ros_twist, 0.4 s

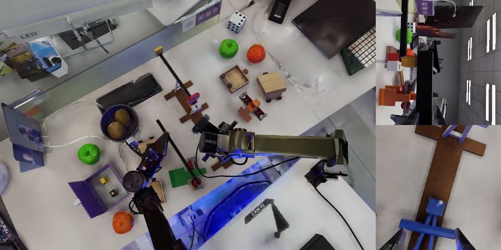R 353 -36 108, 37 -8 -92, 18 -97 15, 43. L 452 96 190, 39 -92 -2, 5 0 100, 14. Camera 277 158 1062, 17 -16 -97, -63 -77 1

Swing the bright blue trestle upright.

right_twist: {linear: {x: 0.017, y: -0.007, z: -0.037}, angular: {x: 0.17, y: 0.28, z: -0.32}}
right_gripper: {position: 0.044}
left_twist: {linear: {x: 0.000, y: 0.000, z: 0.000}, angular: {x: 0.00, y: 0.00, z: 0.00}}
left_gripper: {position: 0.000}
